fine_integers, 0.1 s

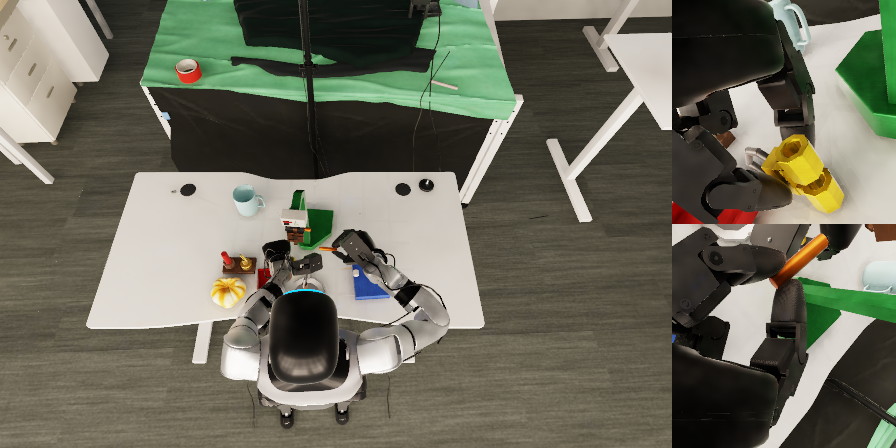R 311 -65 204, 8 86 -50, 100 -9 0, 9, tips 4 76 128, 3 92 123, -44 44 62. L 361 91 22, -1 8 -100, -100 1 1, 17, tips 17 -70 128, 17 -90 131, -33 -36 59. Camera -162 -46 1157, 50 -2 -86, -5 -100 0
31101,-6482,20409,-16688,-15271,-9585,932,445,7607,12753,318,9234,12344,-4351,4428,6204,36085,9073,2220,-21794,21954,1025,1728,1731,-6957,12804,1655,-9042,13100,-3282,-3635,5898

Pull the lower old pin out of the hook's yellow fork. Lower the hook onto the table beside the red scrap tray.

31101,-6480,20409,-16681,-15288,-9600,0,443,7601,12755,314,9252,12350,-4351,4428,6204,36159,9067,2206,-21835,21829,1109,4115,1656,-6522,12935,1580,-9401,13213,-3282,-3635,5897
